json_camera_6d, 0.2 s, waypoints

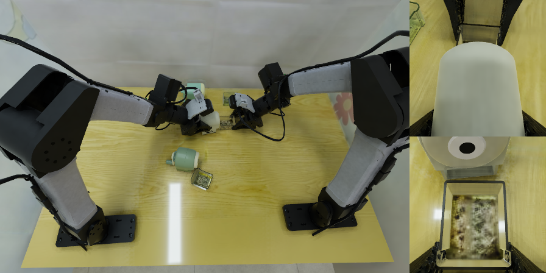R 105 -52 698, -70 39 60, -8 -88 48, 47. L 6 -49 666, 78 14 61, 20 87 -45, 49. Camera 609, 3 -46 -89
{"right": {"position": [0.105, -0.052, 0.698], "rotation": [-0.708, -0.283, -0.647, -0.084, -0.876, 0.475], "gripper": 0.047}, "left": {"position": [0.006, -0.049, 0.666], "rotation": [0.599, -0.474, -0.645, 0.198, 0.869, -0.454], "gripper": 0.049}}

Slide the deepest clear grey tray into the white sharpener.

{"right": {"position": [0.110, -0.053, 0.701], "rotation": [-0.727, -0.274, -0.629, -0.072, -0.881, 0.468], "gripper": 0.040}, "left": {"position": [0.006, -0.049, 0.666], "rotation": [0.599, -0.474, -0.645, 0.198, 0.869, -0.454], "gripper": 0.042}}
